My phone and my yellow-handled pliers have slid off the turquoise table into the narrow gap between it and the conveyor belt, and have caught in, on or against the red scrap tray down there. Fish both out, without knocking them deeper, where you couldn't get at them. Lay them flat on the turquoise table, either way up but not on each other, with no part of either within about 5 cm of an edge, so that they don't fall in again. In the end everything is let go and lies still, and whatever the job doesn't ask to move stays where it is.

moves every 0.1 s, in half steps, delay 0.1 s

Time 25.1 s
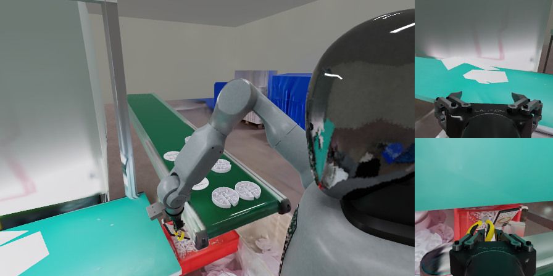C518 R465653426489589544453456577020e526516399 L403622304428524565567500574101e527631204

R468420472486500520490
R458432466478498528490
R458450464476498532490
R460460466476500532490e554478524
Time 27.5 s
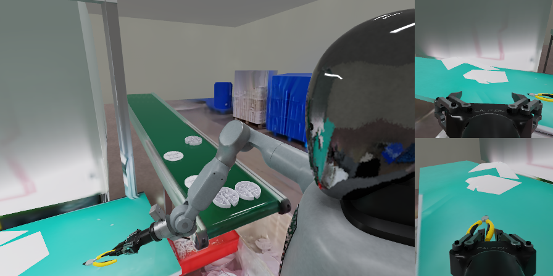C518 R408663397409541491494508600020e528560428 L403622304428524565567500574101e527631204

R482528496
R488518498
R488512496500500502490
R490512496
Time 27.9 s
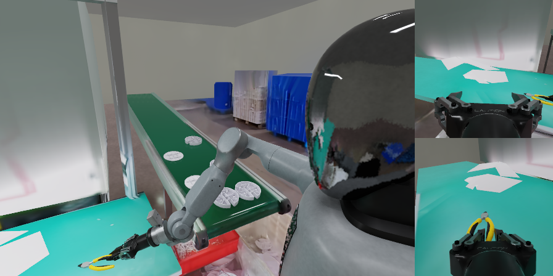C518 R406668396409540492495508600020e526566427 L403622304428524565567500574101e527631204

R490514494498500502490e500528502
R492512494e502528504
R492512498
R492512502
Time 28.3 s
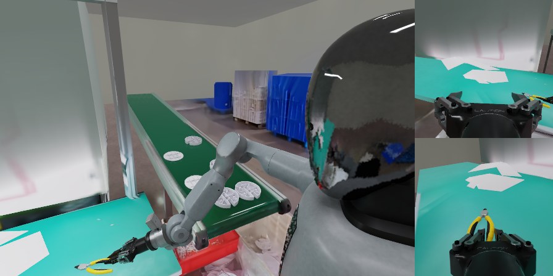C518 R405670395408539492495509599020e526570427 L403622304428524565567500574101e527631204

R492514500500502502490
R494510498
R498508498
R500506498e504510504
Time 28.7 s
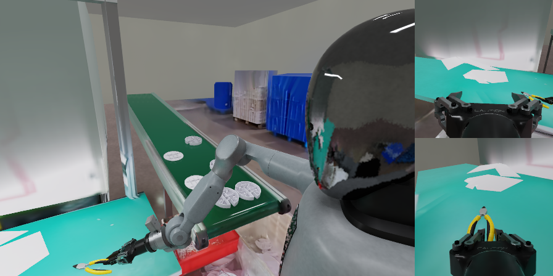C518 R404671395408538492496510599020e525572427 L403622304428524565567500574101e527631204

R502508498e504510504
R502508498
R502506498
R502506498
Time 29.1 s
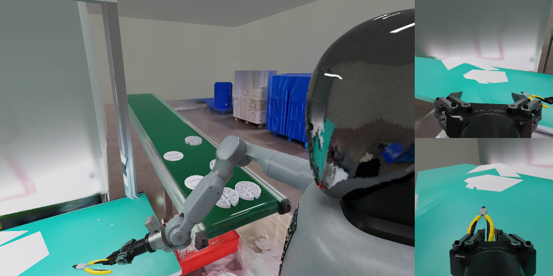C518 R403671395408538493496510599020e526573427 L403622304428524565567500574101e527631204

R502506498
R502506498
R502504498
R502504498
R502506498
R502504498
R502504498
R502504498
R502504498
R502504498500498500515
R502504498500498500515
R502502500500500500512
R498498504
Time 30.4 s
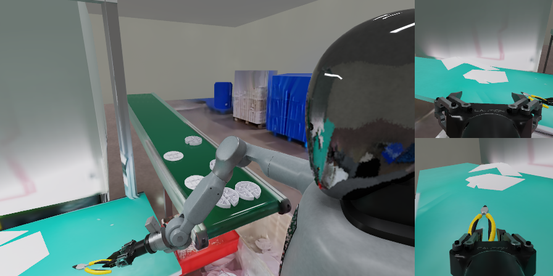C518 R404672395408538492495509599033e526573427 L403622304428524565567500574101e527631204

hold
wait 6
R510466508504498492500
R520434514508496486500
R530420532512492480509
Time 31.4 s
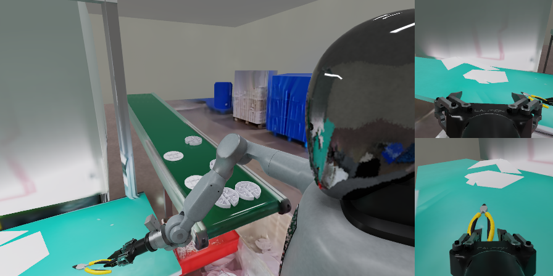C518 R406668397411544492495507600033e528566428 L403622304428524565567500574101e527631204

R538430542514488476509
R542446556516490474518
R540458558516490476513
R526472538512492484508e528460506
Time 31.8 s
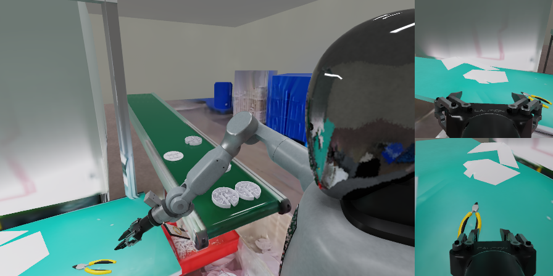C518 R415659406422562491488498599051e536550431 L403622304428524565567500574101e527631204

R524474542512494484513
R532474546514492478511
R520466544512492484508
R522468548512494484513
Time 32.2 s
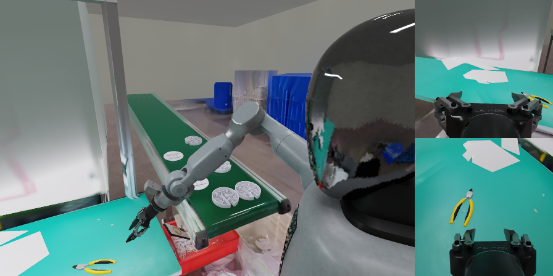C518 R422654415432573494482492598062e540542431 L403622304428524565567500574101e527631204

R534476552514492478511
R520472544512492484508
R520478544514492482510
R534488552518490474509
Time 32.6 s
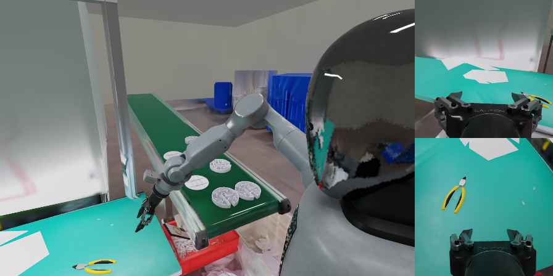C518 R429653424445583497475487596075e540535428 L403622304428524565567500574101e527631204

R536488560520490472513
R534494558520490472508
R534506554518488470509
R532512552518488470506e446482444
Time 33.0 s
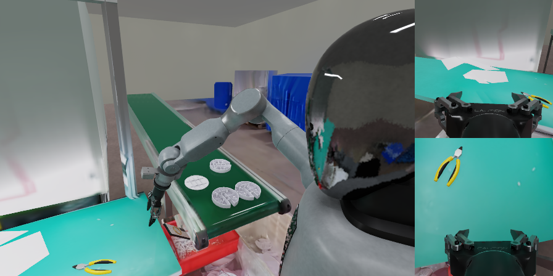C518 R438653434465594504463482591088e534531421 L403622304428524565567500574101e527631204

R532518552520490470508e440490440
R536522552522488470505
R534528552520488470507
R536534550518490470500
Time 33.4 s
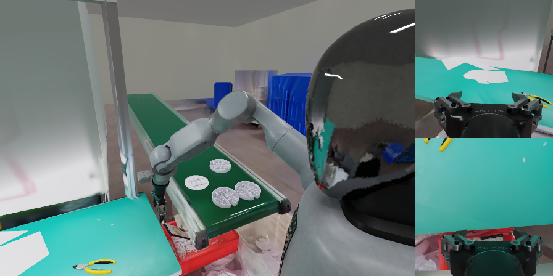C518 R446657445486598516452479585096e524532412 L403622304428524565567500574101e527631204

R528544544516490472500
R522548538514492478500e450546466
R516546528512492482500e458546472
R508524516506494490500
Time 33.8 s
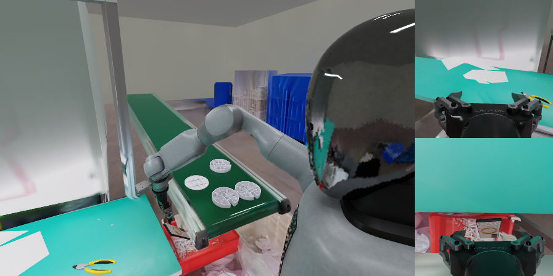C518 R452666452502597525444480580099e515539407 L403622304428524565567500574101e527631204

R502520512504498494500
R502522514504498494500
R504526510504496494500
R502522508504496494500
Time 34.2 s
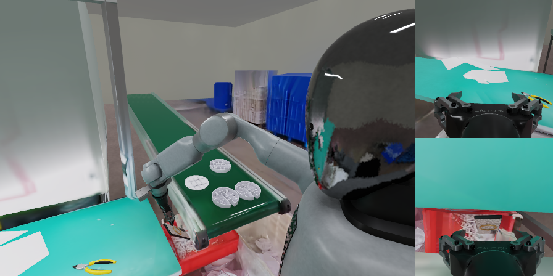C518 R453671454506596528442481579099e512545405 L403622304428524565567500574101e527631204

R500514506502496496500
R500514504502498496500
R502512506
R500512504502498496500
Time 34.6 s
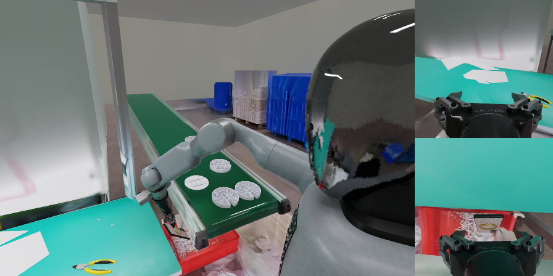C518 R454674456508595529441481578099e510548404 L403622304428524565567500574101e527631204

R500510504
R498508504502496498500
hold
hold
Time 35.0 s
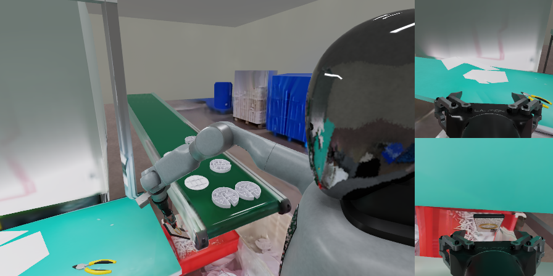C518 R454676457510595530440481578099e509551404 L403622304428524565567500574101e527631204

R496498498
R496498498
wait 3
R504520508500504500500
R510542518500506502500
R516556520498506502500
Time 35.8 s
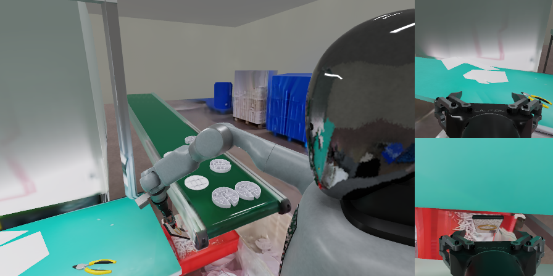C518 R455681459509595531441480578099e509555405 L403622304428524565567500574101e527631204

R518556520498506502500
R506548516
R506546514
R504542514
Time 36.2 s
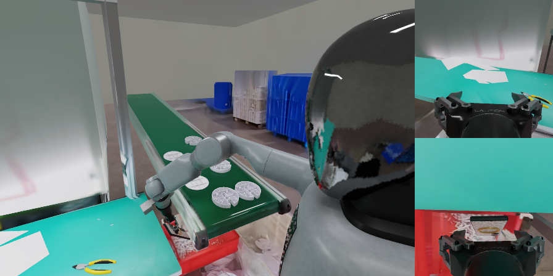C518 R456689461509595530442480579099e509561407 L403622304428524565567500574101e527631204

R506536512
R504528510
R502516508
R502514506
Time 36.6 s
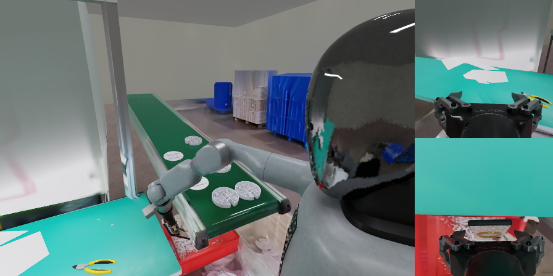C518 R457695463509595530442480579099e509567408 L403622304428524565567500574101e527631204

R504514506
R506516506
R504516506
R504516506
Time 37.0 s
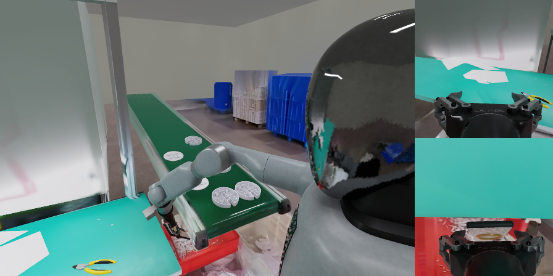C518 R457698464509595530442480579099e509570408 L403622304428524565567500574101e527631204

R506516506
R504510506
R502504504500500500460
R502500502500500500460
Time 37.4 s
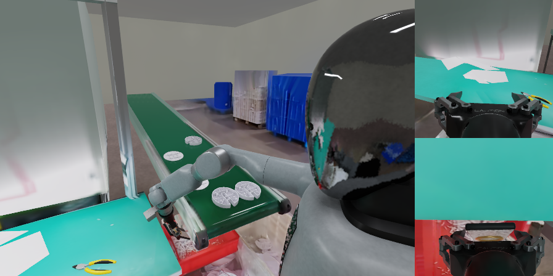C518 R457699465509595530442480579084e509572408 L403622304428524565567500574101e527631204

R502500502500502500463
R504502500500502500479
R502500500500500500478
R502500502500500500478
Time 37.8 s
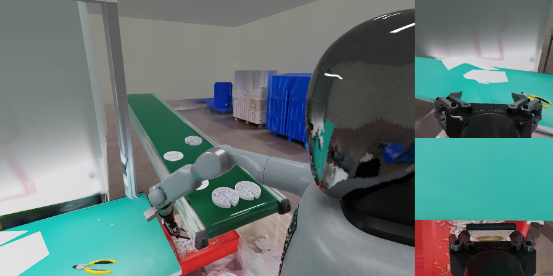C518 R457699465509595530442480579076e509572408 L403622304428524565567500574101e527631204

hold
hold
hold
hold
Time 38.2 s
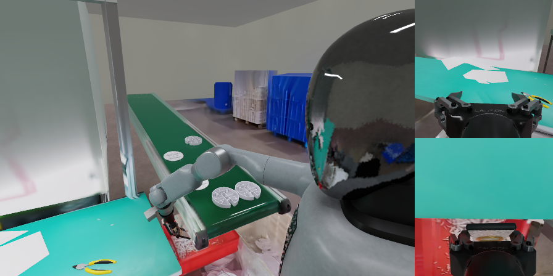C518 R458699465509595530443480579076e509571408 L403622304428524565567500574101e527631204

hold
R500484496
R500468494
R494452490
R490444488
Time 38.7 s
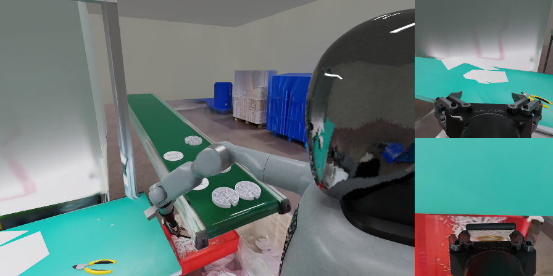C518 R458695464509595530443481579076e509567408 L403622304428524565567500574101e527631204

R486440482
R482438478
R478436474500498504490
R478434476500498508490
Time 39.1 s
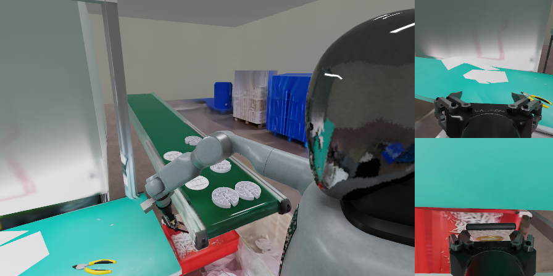C518 R456683460508595530443480579076e510556407 L403622304428524565567500574101e527631204

R474432474498498516490
R470430474498498522490
R468428474500496524490
R466428470500492524490
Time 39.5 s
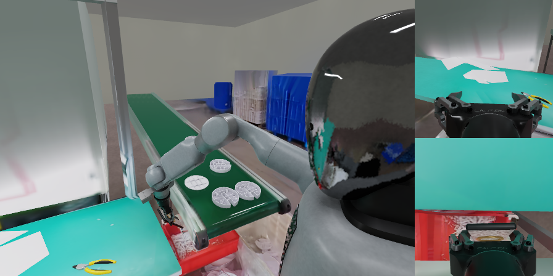C518 R450670456495595531445472578076e515542407 L403622304428524565567500574101e527631204

R460426472504484516490
R456422478510476508490
R448424484516470500490
R450428488520468494490
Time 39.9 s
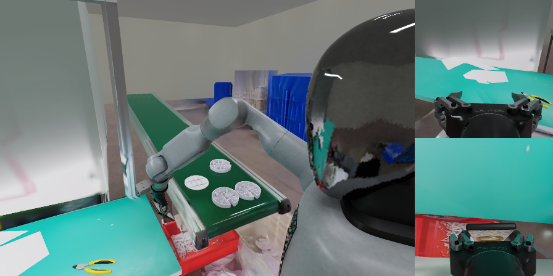C518 R442656452484593534435464567076e518531404 L403622304428524565567500574101e527631204

R450436494522468490490
R448436496520468492490e492488474
R452450496522468492490e494496484
R456466488520470490490
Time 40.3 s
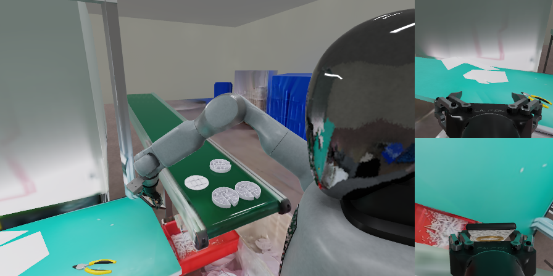C518 R433644452482588544419461544076e515528397 L403622304428524565567500574101e527631204

R462486480522470488490
R464494484524470488490e482514480
R472504488524472486490e484522494
R474514480520474486490
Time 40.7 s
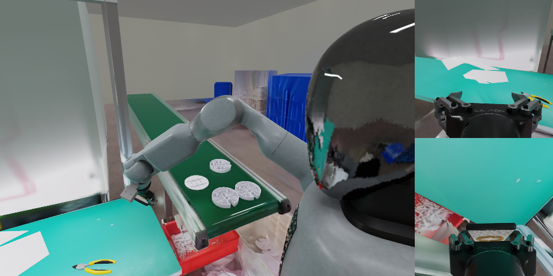C518 R427643450480582554409464520076e511531393 L403622304428524565567500574101e527631204

R472516480522474486490
R472518478524472486490
R472522478524472488490
R474526476522474486490
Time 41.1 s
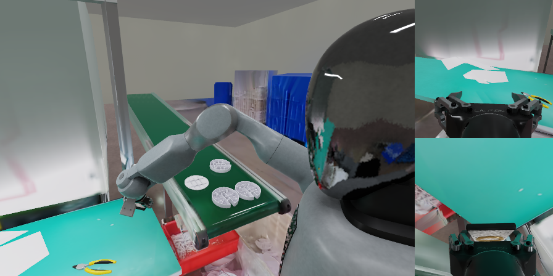C518 R421646446475572565404474492076e508538393 L403622304428524565567500574101e527631204

R476528476522474486490
R474526476522474488490
R474528478522474488490
R474536476522472488490
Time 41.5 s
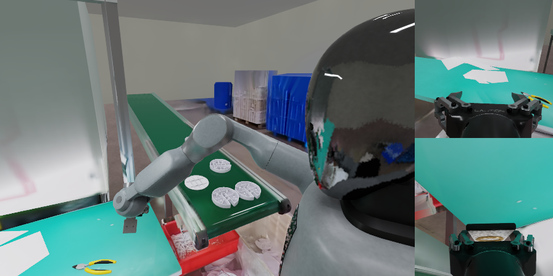C518 R416650443470564570405485473076e505546394 L403622304428524565567500574101e527631204

R468544478524472490490
R466552480524472494490e488576512
R480538486512484498490
R492538494506492498490
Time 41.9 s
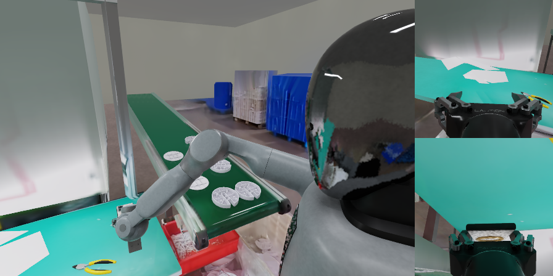C518 R410659440460555573411496454076e503558396 L403622304428524565567500574101e527631204

R484528500508492500490
R486536496508490500490e500552514
R490530494506492500490e504548518
R496524500
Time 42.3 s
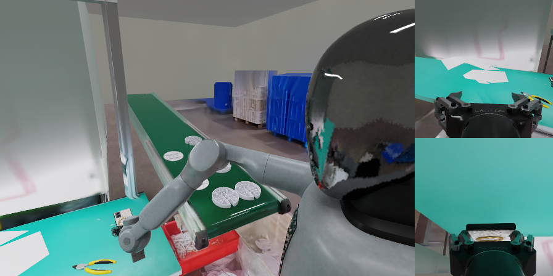C518 R408665439455552573414499449076e503565397 L403622304428524565567500574101e527631204

R496518500
R496512502
R494510498e510532520
R494510498e512538524
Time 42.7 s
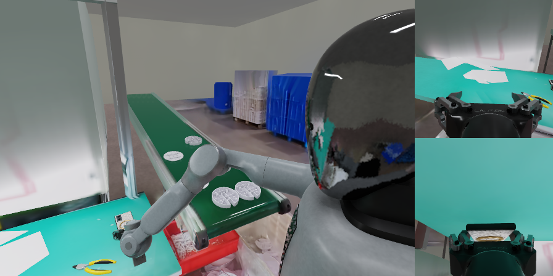C518 R407667439454550573415499448076e503570399 L403622304428524565567500574101e527631204

R502518500
R500514500
R496504500
R496500498e504514508
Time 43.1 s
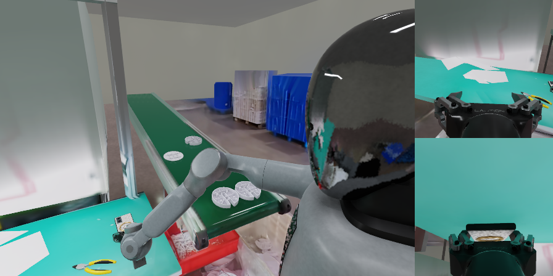C518 R408671440456551573414499449076e505574401 L403622304428524565567500574101e527631204

R496498496e504512508
hold
hold
hold
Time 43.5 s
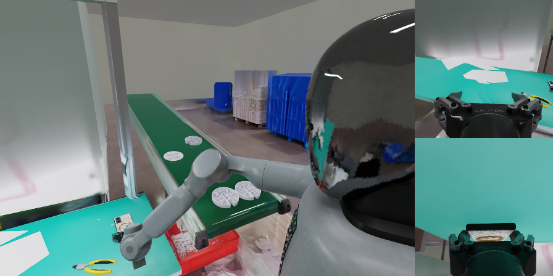C518 R407671439455551573414498449076e505575402 L403622304428524565567500574101e527631204

hold
R500500500500500500524
R500500500500500500524
R500500500500500500521
R500500500500500500508
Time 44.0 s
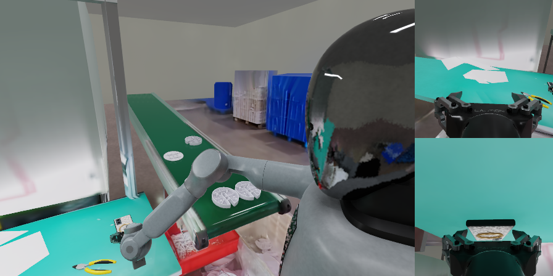C518 R407671439455551573414498449099e505575402 L403622304428524565567500574101e527631204

hold
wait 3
R506468490
R512438480
R514414464
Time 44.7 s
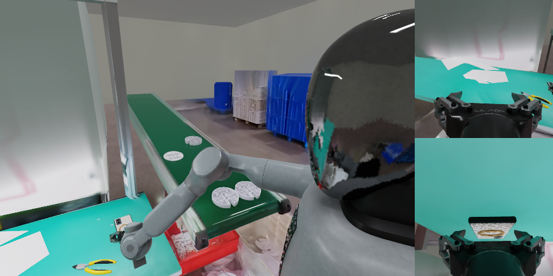C518 R409665438456551574414499449100e506571404 L403622304428524565567500574101e527631204

R518414456e520446530
R524414448e524452530
R530416442
R528410436
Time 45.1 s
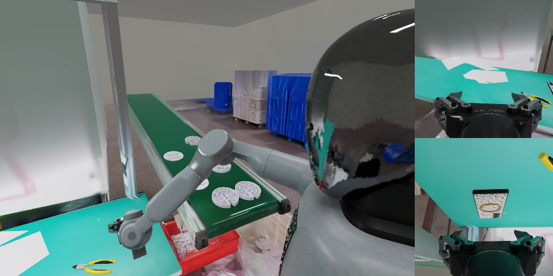C518 R414645428456551574414499450100e510557407 L403622304428524565567500574101e527631204

R528406438
R516444462e512466504
R504480484e504496506
R506508500
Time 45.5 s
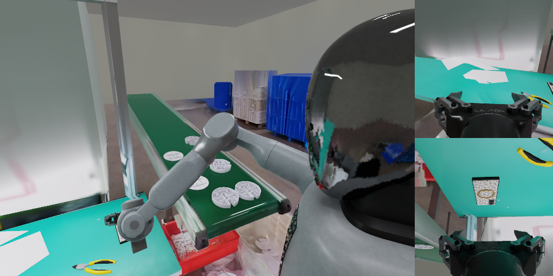C518 R417634422455551573414498449100e512549408 L403622304428524565567500574101e527631204

R504508498
R502504496
R502504496
R500502498
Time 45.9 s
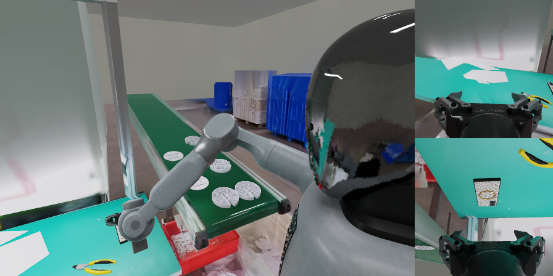C518 R417635422455551573414498449100e512550408 L403622304428524565567500574101e527631204

hold
hold
hold
hold
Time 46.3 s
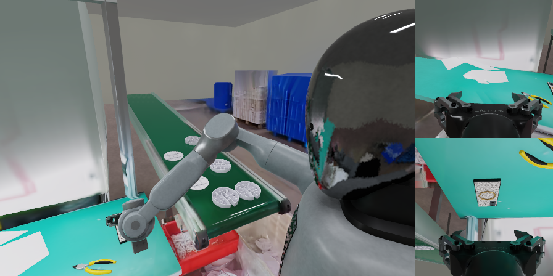C518 R417635422455551573414498449100e512550408 L403622304428524565567500574101e527631204

hold
hold
hold
hold
